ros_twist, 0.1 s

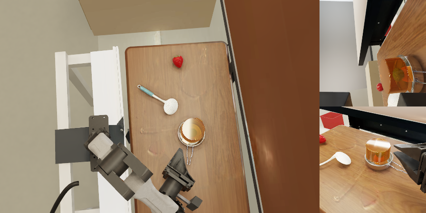R 270 -66 117, 62 75 -20, -13 -15 -98, 14. Camera 200 -189 1298, 2 23 -97, 100 -8 0

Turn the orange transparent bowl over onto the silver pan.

finished: true
